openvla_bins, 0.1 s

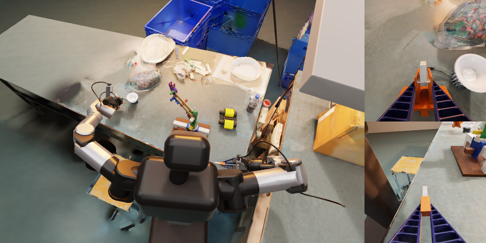R 252 262 1213, -92 3 39, 18 -86 48, 16. L -461 -157 1377, -5 -35 94, 100 -4 4, 28. Camera 1221, 1 -49 -87

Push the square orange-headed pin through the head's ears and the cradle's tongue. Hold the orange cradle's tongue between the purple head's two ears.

128 127 127 128 128 128 0 128 126 126 129 128 128 0
